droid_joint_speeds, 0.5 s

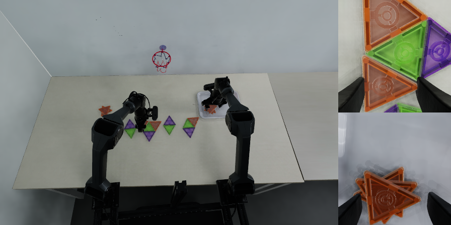R joints -1 137 -109 1 66 -12, 470 -269 28, 0 0 -100, 25 -97 0, 76. L joints -23 123 -86 -3 62 69, 362 143 17, -10 1 -100, -100 -1 10, 59. Camera -126 21 1024, 49 -3 -87, -2 -100 2

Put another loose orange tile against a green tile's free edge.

[0.00, 0.00, 0.00, 0.00, 0.00, 0.00, 0.23, 0.00, -0.01, 0.01, 0.00, -0.01, 0.00, 0.47]
